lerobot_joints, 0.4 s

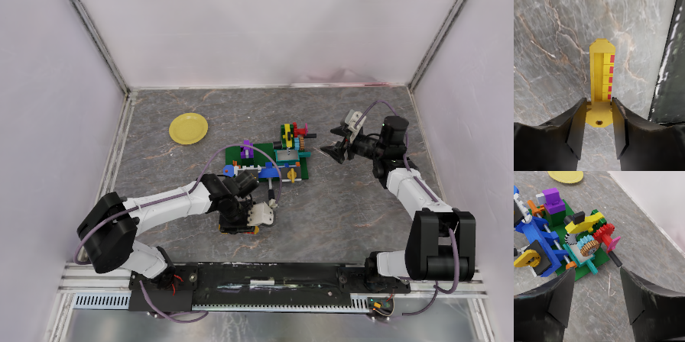R joints -1 79 44 12 -55 -30, 367 -181 192, 55 81 -22, 84 -51 19, 60. L joints -52 84 51 -46 13 40, 144 98 57, -7 -29 -95, -100 6 5, 31. Camera -160 0 962, 48 4 -88, 2 -100 -3
{"right_j1.pos": -1.4, "right_j2.pos": 78.8, "right_j3.pos": 43.9, "right_j4.pos": 12.5, "right_j5.pos": -54.7, "right_j6.pos": -30.0, "right_grip.pos": 69, "left_j1.pos": -51.9, "left_j2.pos": 83.8, "left_j3.pos": 50.8, "left_j4.pos": -45.8, "left_j5.pos": 12.7, "left_j6.pos": 40.0, "left_grip.pos": 36}

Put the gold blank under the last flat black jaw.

{"right_j1.pos": 7.0, "right_j2.pos": 85.2, "right_j3.pos": 43.4, "right_j4.pos": 33.3, "right_j5.pos": -57.4, "right_j6.pos": -38.4, "right_grip.pos": 68, "left_j1.pos": -42.0, "left_j2.pos": 84.3, "left_j3.pos": 57.1, "left_j4.pos": -50.0, "left_j5.pos": 23.3, "left_j6.pos": 28.3, "left_grip.pos": 0}
